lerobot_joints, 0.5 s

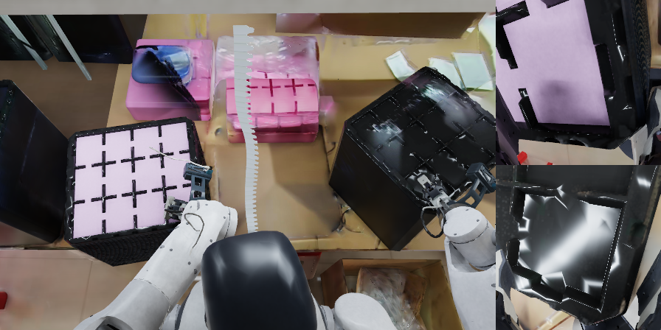R joints 136 -54 -117 -122 72 41 39, 318 -474 333, 67 -15 -73, -61 -68 -42, 109. L joints 77 89 -123 -129 -88 29 -50, 289 169 287, 38 35 -86, -6 -92 -40, 109. Camera -5 -4 1216, 42 1 -91, 0 -100 -1
{"right_j1.pos": 136.4, "right_j2.pos": -54.4, "right_j3.pos": -116.7, "right_j4.pos": -122.4, "right_j5.pos": 71.7, "right_j6.pos": 40.8, "right_j7.pos": 39.4, "right_grip.pos": 87, "left_j1.pos": 77.1, "left_j2.pos": 89.0, "left_j3.pos": -123.3, "left_j4.pos": -129.1, "left_j5.pos": -88.0, "left_j6.pos": 29.4, "left_j7.pos": -50.1, "left_grip.pos": 86}

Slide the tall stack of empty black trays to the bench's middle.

{"right_j1.pos": 134.4, "right_j2.pos": -57.1, "right_j3.pos": -115.9, "right_j4.pos": -123.5, "right_j5.pos": 75.7, "right_j6.pos": 39.5, "right_j7.pos": 36.8, "right_grip.pos": 85, "left_j1.pos": 76.6, "left_j2.pos": 88.2, "left_j3.pos": -121.8, "left_j4.pos": -129.8, "left_j5.pos": -86.8, "left_j6.pos": 28.4, "left_j7.pos": -50.3, "left_grip.pos": 85}
